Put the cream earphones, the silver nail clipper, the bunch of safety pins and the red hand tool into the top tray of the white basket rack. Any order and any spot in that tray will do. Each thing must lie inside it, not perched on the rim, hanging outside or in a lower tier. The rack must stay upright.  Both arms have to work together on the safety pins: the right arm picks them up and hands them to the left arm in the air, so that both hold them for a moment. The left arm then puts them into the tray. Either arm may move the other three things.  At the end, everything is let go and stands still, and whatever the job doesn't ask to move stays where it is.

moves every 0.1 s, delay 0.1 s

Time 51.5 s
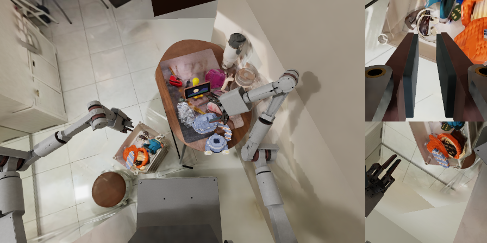C574 R523678310436577497556544430078e575692270 L433731306513599498478501402006e352664260

hold
hold
hold
L505500508502499499500e504503502
L520502530506497497500e514503507
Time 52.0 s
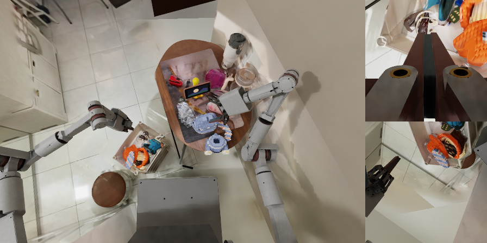C574 R523678310436577497556544430078e575692270 L434731306514599498478501403000e353665261

L536503557510495494500e527503514
L548501578515495492500e538504518
L554498591519494492500e547504519
L556494596522495494500e554503519
L555489594523497496500e558501516
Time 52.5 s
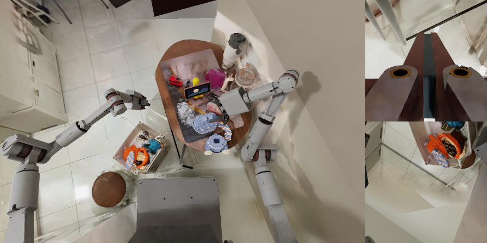C574 R523678310436577497556544430078e575692270 L457731346525593528489531406000e370667268

L552485584523499497500e557500513
L546483570521500499500e553499508
L539483554518501501500e547499505
L530486537514502501500e536499502
L518492519507502501500e520499501
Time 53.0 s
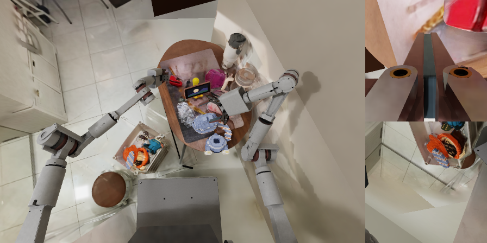C574 R523678310436577497556544430078e575692270 L479722385528575561492565424000e396667274

L506498505e508500500
hold
hold
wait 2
L503509502e504502500
L509526507500502500500e515501499
